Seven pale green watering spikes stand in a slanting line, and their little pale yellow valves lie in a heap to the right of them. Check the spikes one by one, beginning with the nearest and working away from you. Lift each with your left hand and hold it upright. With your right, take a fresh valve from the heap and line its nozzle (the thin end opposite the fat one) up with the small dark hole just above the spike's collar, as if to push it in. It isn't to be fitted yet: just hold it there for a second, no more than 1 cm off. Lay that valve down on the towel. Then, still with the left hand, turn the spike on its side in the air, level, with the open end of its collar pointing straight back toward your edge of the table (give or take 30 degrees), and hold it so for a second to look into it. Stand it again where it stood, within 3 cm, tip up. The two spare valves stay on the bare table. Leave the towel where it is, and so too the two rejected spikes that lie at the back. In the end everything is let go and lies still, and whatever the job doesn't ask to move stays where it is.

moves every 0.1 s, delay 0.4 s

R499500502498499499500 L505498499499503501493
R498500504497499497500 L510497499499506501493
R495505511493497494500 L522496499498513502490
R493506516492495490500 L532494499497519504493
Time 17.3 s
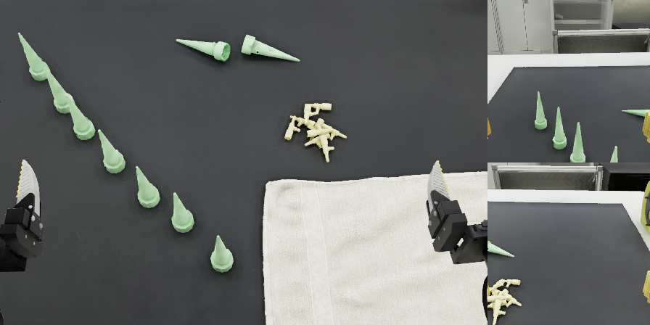C561 R562629319491509599600498509089 L430619315499496600600500501089

R489509521488493487500 L542493501497524505491
R488504524488491485500 L547490502498527506494
R487501528489489484494 L548494505498528506490
R488500530490488483494 L547499506498529506493
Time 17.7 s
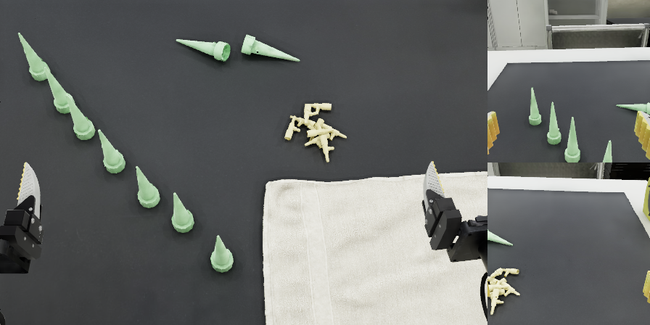C561 R561633321490517598599496510089 L432621315504500600600500496077

R486501531490486483488 L547505507498529506490
R485500532491484484491 L546510507498529505493
R483499533491483485487 L545515504499528505490
R482502531490482486491 L542520502498527505493
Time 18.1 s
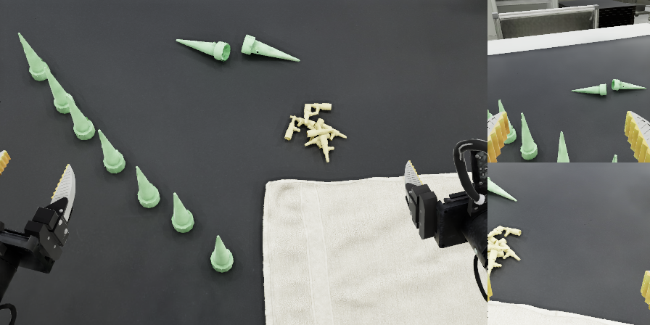C561 R558642328486538591597486521085 L445623318528507596596502472065

R485496524496485490500 L532514499499521504500
R486496524496485492491 L529517495499521504491
R485498525494484492491 L529516493502522503491
R486497524495486493500 L527515493502520503495
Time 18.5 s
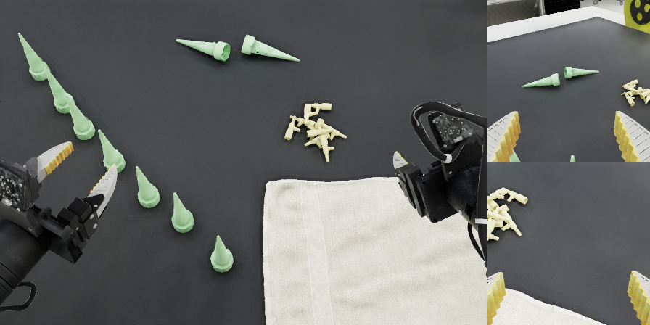C561 R555648336482557580590476537068 L457630322552513585585503448053

R485497525496485493491 L526523487499521503500
R484499525495484493491 L526521483501522503500
R485499525495484494500 L523521483500520503500
R484500525495483495492 L522522478501521503500
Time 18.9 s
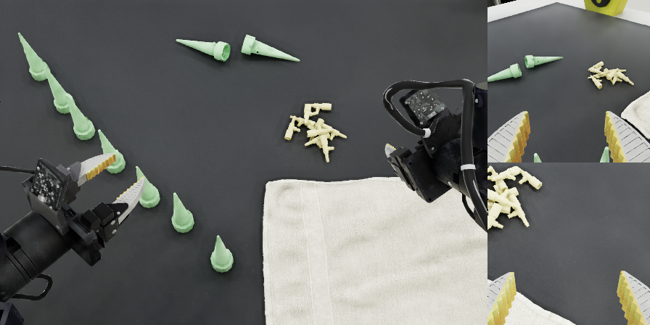C561 R552653342479568570582473551058 L465639322566520573574503432043

R484501527495483495492 L521522475502522503500
R484500525496484496500 L519522475501521502500
R483502527494482496491 L520523477501524502500
R482504530492479496491 L521525479500526502500
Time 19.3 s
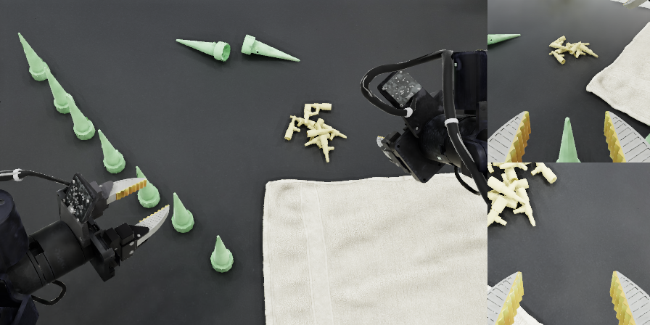C561 R549656347476577559573474564047 L471649318577525559560500420042

R480507535491477497490 L520522483502526502500
R479509535491475497494 L518517486505524501500
R479507534493476499500 L513506491507518499500
R480505531495478500500 L509498496508512498500
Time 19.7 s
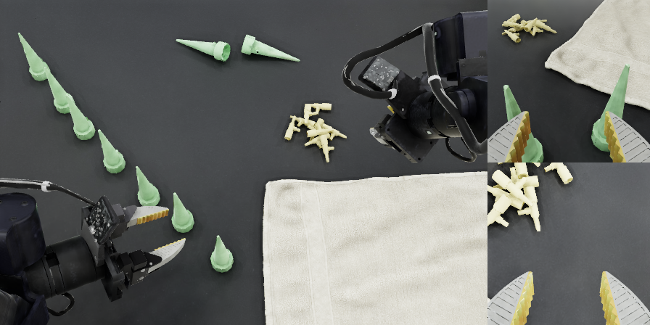C561 R546661353474586545561479576036 L476659312586531541544496410042

R483503526497481501500 L506494498507508498500
R484502522498483502500 L506495499505506498500
R485501519498486502500 L505495500504504498500
R486500516499488502500 L505494501503504498500
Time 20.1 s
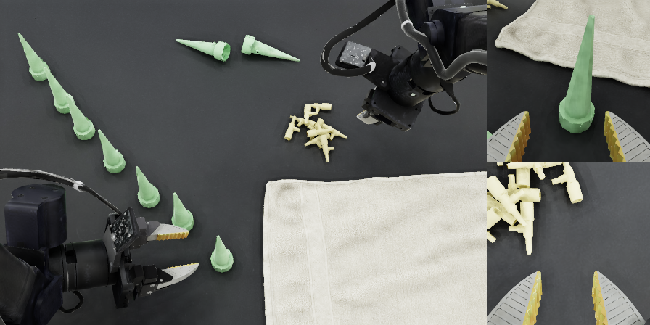C561 R543666361471592526545489589028 L480666308591535524528493404042

R487500514499490502500 L504496501502503498500
R488500513499491503500 L502497500
R488501513499491503500
R489500510500493503500
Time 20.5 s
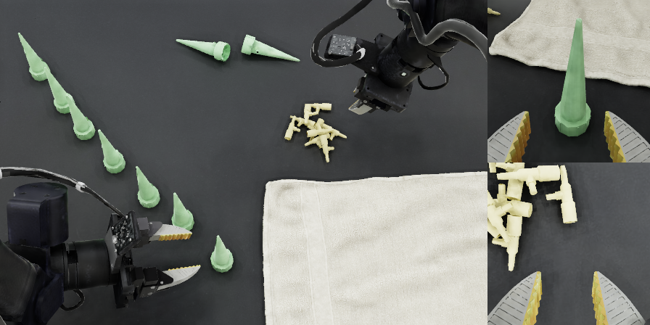C561 R540669367470594513530496595028 L481666307592533521524498403042

R489499509500494503500
R489498508500494503500
R489498508500495503500
R490498506501496503500
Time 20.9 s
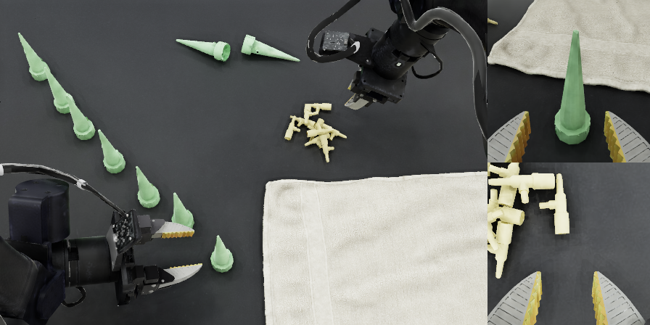C561 R539671370469595508523499597028 L482665307593532520521499402042

R490497505501497503500
R490497504501497503500
R490497504501498503500
R491497504501498503500
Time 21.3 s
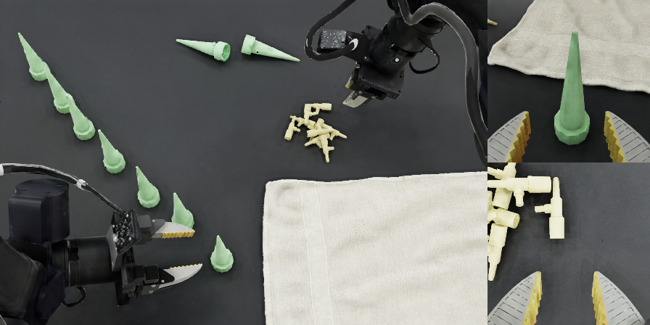C561 R538671371469595505520501598028 L482665307593532520521499402042

R493498503
R496499502
R498500500
hold
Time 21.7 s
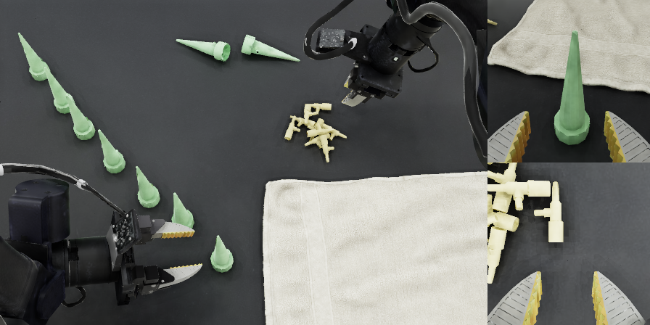C561 R537671372468595506519501598028 L482665307593532520521499402042

hold
hold
hold
hold
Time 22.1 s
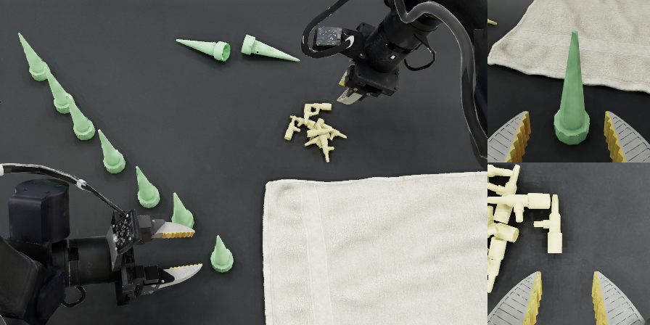C561 R536671372466594506518500598028 L482665307593532520521499402042

R497503498500500499494
R493506497500501499494
R488515493 L501501501
R487524491 L502501501
R492526490497503499500 L509504500
R498523492497504499500 L515507500
R503519493497504499500 L512510498496499501500
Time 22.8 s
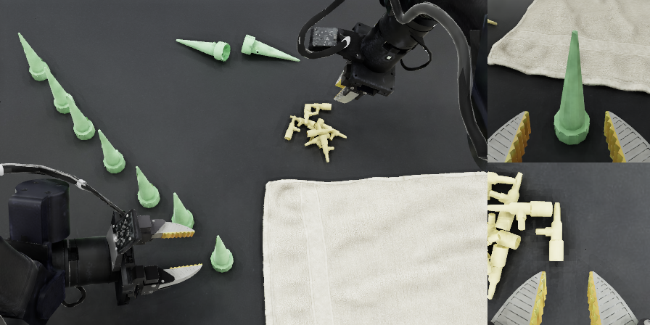C561 R534671372466594506516499599023 L482665307593532520521499402042

R504514494497503499500 L510511499494497502500
R504510495497503499500 L509507502496497501500
R503508496497503499500 L509507502496497501500
R503507497498503499500 L508507502496497501500
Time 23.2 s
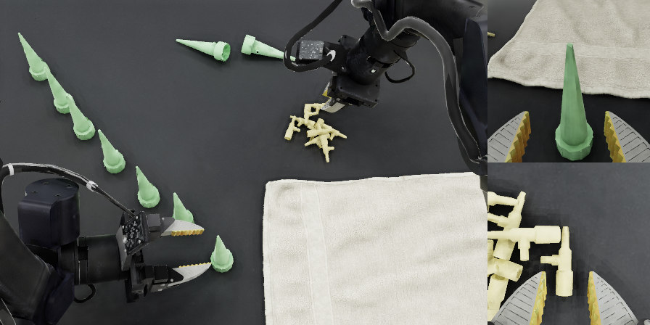C561 R530676371465593507516499599023 L485665307594530519518503402042

R503506498498502499500 L508506503497497501500
R503505498498502499500 L508506503497497502500
R503504499 L507505504497497502500
R503502500 L506504504498497501500
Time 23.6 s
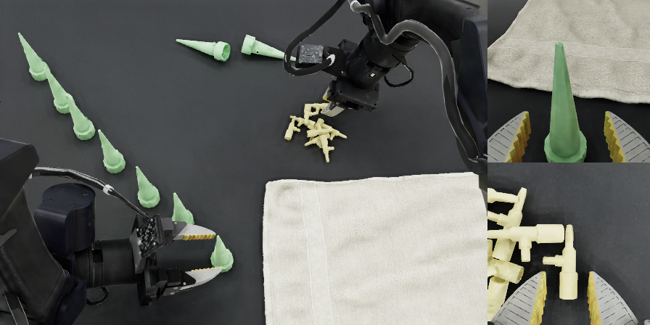C561 R530678371465594506517500599023 L489667307594530518519501402042

R503502501 L503503504
R502502500 L501503503498498501500
R502502500 L500502503
R503502500 L500501502
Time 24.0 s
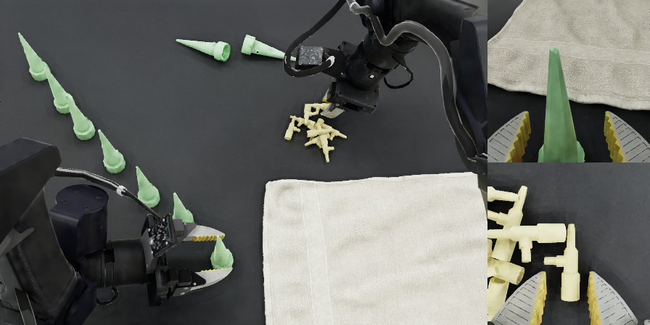C561 R530679370465594506517500599023 L492668307593531518519500402042

R503502500
R502502500
R502502500
R502501500
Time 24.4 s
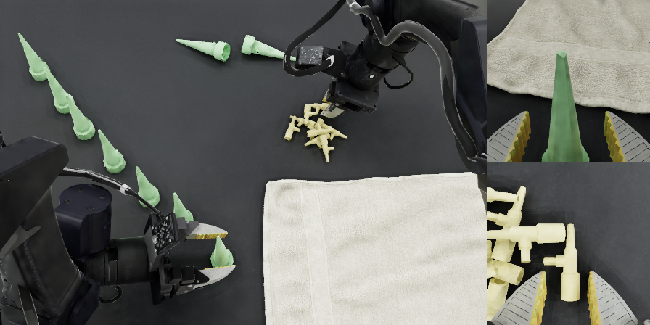C561 R530678370465594506518501598023 L492669308593531518519500402042

R502502500
R502502500
R501502500
hold
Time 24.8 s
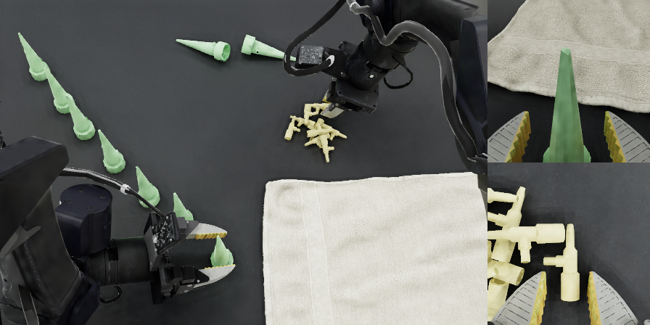C561 R530678370465594506518501598023 L492669308593532519520499402042

R501501500500500499477 L500499499500500500460
R501501500500500499477 L500499500500500500460
R501501498500500500492 L500499500501500500482
R500501498500500500492 L500499500501500500484
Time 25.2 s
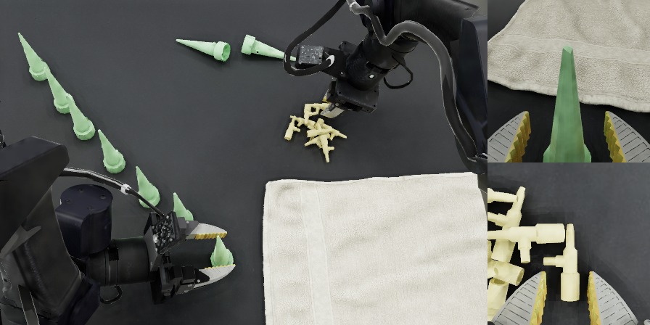C561 R530678371465594506518501598023 L492669308593532519521499402042

R500501497499500500492 L500499500501500500484
R500501497 L500499500501500500484
R500501498 L500493500
R499500499 L500487500
R499495500 L500472500
R499490501 L500462500
R498475499500498502492 L500456503503502498490
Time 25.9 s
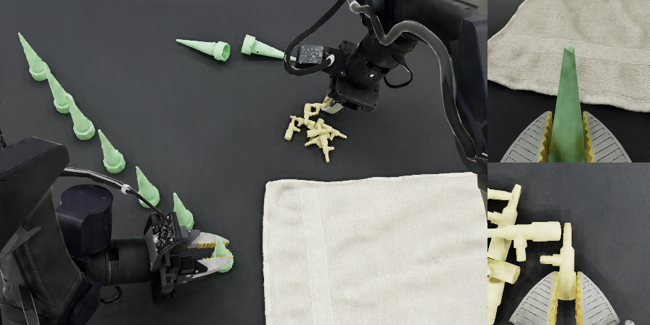C561 R531679371466594506518500598009 L492669308593532519521498402017

R496460500501496504492 L501456506504504498490
R484458494503491508492 L502457515505506498490
R472459488505486513492 L503454522507508496490
R475464488506487513492 L502465520509507496490
